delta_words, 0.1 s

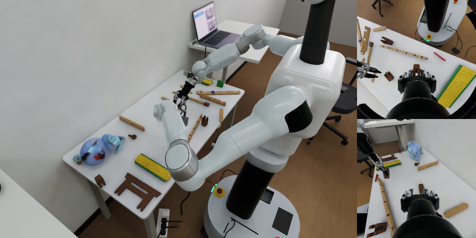R -32 876 1065, -55 73 -41, -55 5 83, 47. L -27 889 824, 7 94 33, -15 34 -93, 30. Camera 962, 0 67 74, 100 0 0

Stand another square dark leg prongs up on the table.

R left 22 down 18 away 11 tipaway 1 ccw 6 tipleft 3 open 1 L right 10 up 4 away 4 tipnear 1 cw 6 tipleft 8 close 30
